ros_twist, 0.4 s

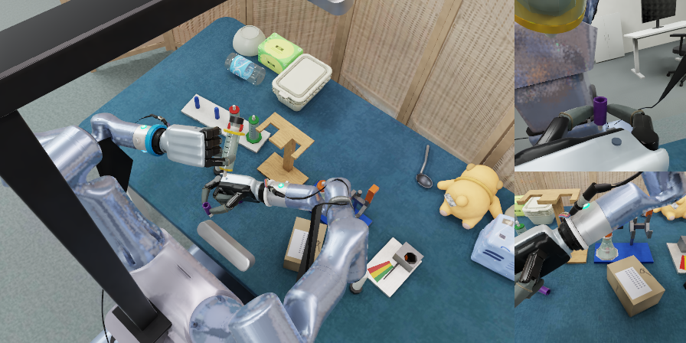R 184 123 171, -99 9 -12, 12 97 -21, 15, tips 3 79 130, 5 119 136, -7 87 84, -25 86 81, -44 91 80. L 270 129 298, 70 -48 -53, -10 -80 58, 30, tips -1 68 136, 1 121 144, 11 83 87, 29 84 82, 48 90 80. Camera -112 -302 1196, 38 34 -86, 67 -74 0

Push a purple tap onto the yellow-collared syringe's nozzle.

right_twist: {linear: {x: 0.014, y: -0.037, z: 0.065}, angular: {x: -0.21, y: 0.63, z: -0.24}}
right_gripper: {position: 0.000}
right_thumb: {thumb_x: 0.000, thumb_y: 0.000, thumb_z: 0.000}
right_index: {index_x: 0.000, index_y: 0.000, index_z: 0.000}
right_middle: {middle_x: 0.000, middle_y: 0.000, middle_z: 0.000}
right_ring: {ring_x: 0.000, ring_y: 0.000, ring_z: 0.000}
right_little: {little_x: 0.000, little_y: 0.000, little_z: 0.000}
left_twist: {linear: {x: 0.000, y: 0.000, z: 0.000}, angular: {x: 0.00, y: 0.00, z: 0.00}}
left_gripper: {position: 0.000}
left_thumb: {thumb_x: 0.000, thumb_y: 0.000, thumb_z: 0.000}
left_index: {index_x: 0.000, index_y: 0.000, index_z: 0.000}
left_middle: {middle_x: 0.000, middle_y: 0.000, middle_z: 0.000}
left_ring: {ring_x: 0.000, ring_y: 0.000, ring_z: 0.000}
left_little: {little_x: 0.000, little_y: 0.000, little_z: 0.000}
